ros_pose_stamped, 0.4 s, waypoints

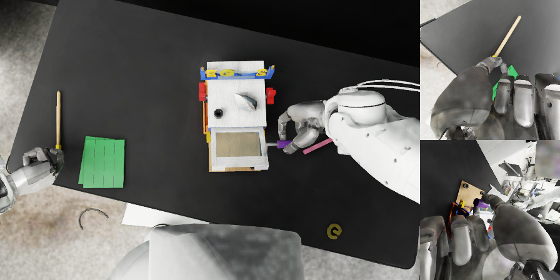R 395 -98 206, -59 14 -79, -80 -21 56, 16, tips -43 -82 195, -41 -106 195, -24 -78 96, -5 -82 91, 16 -87 80. L 252 508 55, 77 24 -60, 29 -96 0, 4, tips -39 88 190, -40 98 190, -25 77 99, -5 79 94, 14 83 85. Camera 245 48 1012, 15 4 -99, 24 -97 0
right_pose: {position: {x: 0.3951, y: -0.0977, z: 0.2065}, orientation: {x: 0.722, y: -0.612, z: -0.288, w: 0.145}}
right_gripper: {position: 0.0157}
right_thumb: {thumb_x: -0.0425, thumb_y: -0.0825, thumb_z: 0.1946}
right_index: {index_x: -0.0413, index_y: -0.1059, index_z: 0.1954}
right_middle: {middle_x: -0.0242, middle_y: -0.0777, middle_z: 0.0964}
right_ring: {ring_x: -0.0046, ring_y: -0.0817, ring_z: 0.0913}
right_little: {little_x: 0.0161, little_y: -0.0873, little_z: 0.0804}
left_pose: {position: {x: 0.2521, y: 0.5076, z: 0.0552}, orientation: {x: -0.884, y: -0.132, z: -0.444, w: 0.067}}
left_gripper: {position: 0.0037}
left_thumb: {thumb_x: -0.0390, thumb_y: 0.0880, thumb_z: 0.1904}
left_index: {index_x: -0.0400, index_y: 0.0982, index_z: 0.1900}
left_middle: {middle_x: -0.0254, middle_y: 0.0768, middle_z: 0.0993}
left_ring: {ring_x: -0.0053, ring_y: 0.0793, ring_z: 0.0940}
left_little: {little_x: 0.0136, little_y: 0.0829, little_z: 0.0846}

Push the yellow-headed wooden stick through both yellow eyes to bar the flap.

right_pose: {position: {x: 0.3574, y: -0.1089, z: 0.1497}, orientation: {x: 0.722, y: -0.613, z: -0.287, w: 0.146}}
right_gripper: {position: 0.0000}
right_thumb: {thumb_x: -0.0428, thumb_y: -0.0817, thumb_z: 0.1950}
right_index: {index_x: -0.0414, index_y: -0.1062, index_z: 0.1955}
left_pose: {position: {x: 0.2519, y: 0.5075, z: 0.0551}, orientation: {x: -0.884, y: -0.132, z: -0.444, w: 0.067}}
left_gripper: {position: 0.0038}
left_thumb: {thumb_x: -0.0391, thumb_y: 0.0879, thumb_z: 0.1906}
left_index: {index_x: -0.0400, index_y: 0.0983, index_z: 0.1901}
